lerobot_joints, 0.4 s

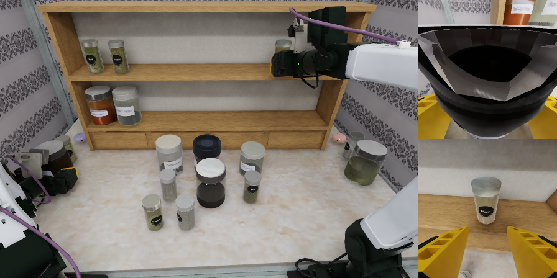R joints 10 78 68 -10 8 2, 436 -241 319, 94 5 -33, 6 -100 2, 62. L joints 45 123 22 83 49 12, 343 451 38, 97 -14 -21, -14 -99 1, 92. Camera -229 12 530, 82 -3 -57, -4 -100 0
{"right_j1.pos": 10.3, "right_j2.pos": 77.6, "right_j3.pos": 68.5, "right_j4.pos": -10.1, "right_j5.pos": 7.6, "right_j6.pos": 1.9, "right_grip.pos": 66, "left_j1.pos": 45.1, "left_j2.pos": 122.9, "left_j3.pos": 22.3, "left_j4.pos": 82.8, "left_j5.pos": 49.2, "left_j6.pos": 12.1, "left_grip.pos": 99}

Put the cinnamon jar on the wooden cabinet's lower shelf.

{"right_j1.pos": 10.5, "right_j2.pos": 76.5, "right_j3.pos": 68.6, "right_j4.pos": -9.6, "right_j5.pos": 8.1, "right_j6.pos": 2.5, "right_grip.pos": 67, "left_j1.pos": 44.7, "left_j2.pos": 124.0, "left_j3.pos": 22.2, "left_j4.pos": 85.0, "left_j5.pos": 48.3, "left_j6.pos": 11.4, "left_grip.pos": 56}
